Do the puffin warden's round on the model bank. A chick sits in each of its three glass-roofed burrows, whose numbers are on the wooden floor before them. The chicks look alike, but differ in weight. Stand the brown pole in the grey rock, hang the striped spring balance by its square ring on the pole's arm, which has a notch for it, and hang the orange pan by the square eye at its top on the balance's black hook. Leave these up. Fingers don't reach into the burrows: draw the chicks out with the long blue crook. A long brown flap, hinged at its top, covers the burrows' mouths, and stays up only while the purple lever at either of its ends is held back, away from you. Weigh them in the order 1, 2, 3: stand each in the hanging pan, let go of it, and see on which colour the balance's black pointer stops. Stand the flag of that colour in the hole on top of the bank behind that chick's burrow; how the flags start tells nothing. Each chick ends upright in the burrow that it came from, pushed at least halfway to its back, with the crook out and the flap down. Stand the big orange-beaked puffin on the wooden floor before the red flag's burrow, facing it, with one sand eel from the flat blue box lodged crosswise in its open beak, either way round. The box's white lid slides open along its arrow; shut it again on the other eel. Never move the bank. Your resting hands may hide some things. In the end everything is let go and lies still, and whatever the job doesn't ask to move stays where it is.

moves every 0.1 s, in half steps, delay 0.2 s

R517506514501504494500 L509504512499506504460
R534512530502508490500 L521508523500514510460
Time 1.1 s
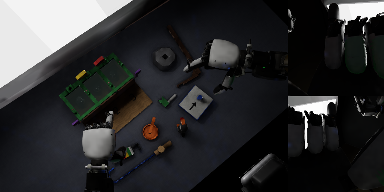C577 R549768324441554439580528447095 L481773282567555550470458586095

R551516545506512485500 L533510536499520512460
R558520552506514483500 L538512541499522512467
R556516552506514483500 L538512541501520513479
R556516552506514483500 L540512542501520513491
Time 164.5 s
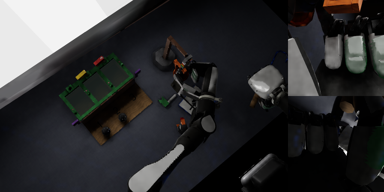C577 R598782315478597488538497408019 L534788335450576541562499578027

L501506496
L500504498
L500504498
L500504498
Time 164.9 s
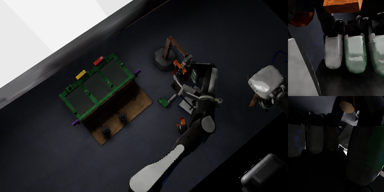C577 R598782315478597488538497408019 L534789335450576540562500578027

L500504498
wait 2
L500502500500500500521
L500500500500500500521
L500500500500500500518
L500500500500500500511
L500500500500500500508
L500500500500500500506
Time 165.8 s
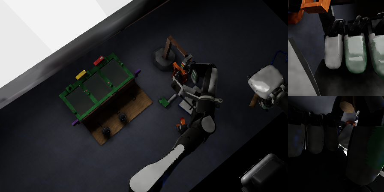C577 R598782315478597488538497408019 L534789335450576540562499578037

L500500500500500500505
L500500500500500500505
hold
hold
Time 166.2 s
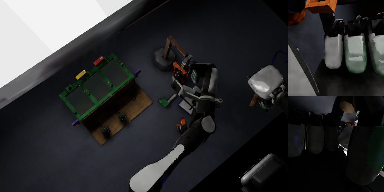C577 R598782315478597488538497408019 L534789335450576540562499578039

hold
hold
hold
hold
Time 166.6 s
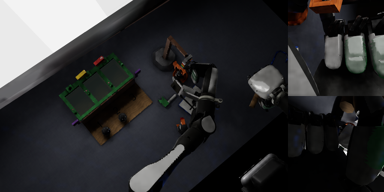C577 R598782315478597488538497408019 L534789335450576540562499578039

hold
hold
hold
hold
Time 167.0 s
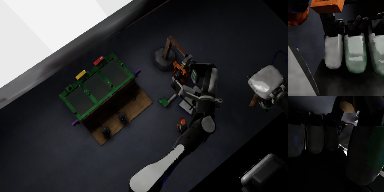C577 R598782315478597488538497408019 L534789335450576540562499578039

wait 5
L500506500
L500514500
L500518500
L500516498
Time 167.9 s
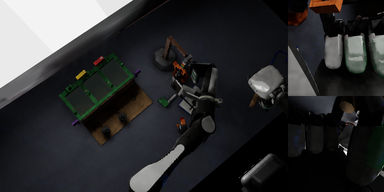C577 R598782315478597488538497408019 L534790335450576541562499578039

L500516500
L500516500
L500512500
L502506500
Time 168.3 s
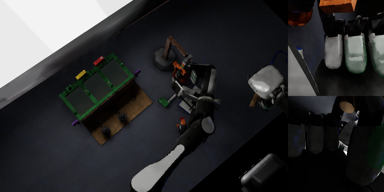C577 R598782315478597488538497408019 L534792335450576541562499578039

L502502500
hold
hold
L500500500498500500460
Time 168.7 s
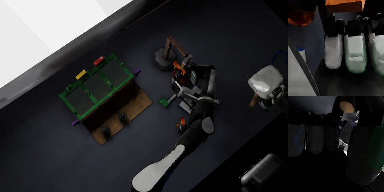C577 R598782315478597488538497408019 L534793335450576540562499578039

L500500500500500500460
L500500500500500500473
L500500500500500502476
L500500500500500500476
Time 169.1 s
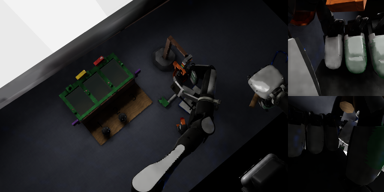C577 R598782315478597488538497408019 L535793335450577540562500578027

L500500500500500500476
hold
hold
hold
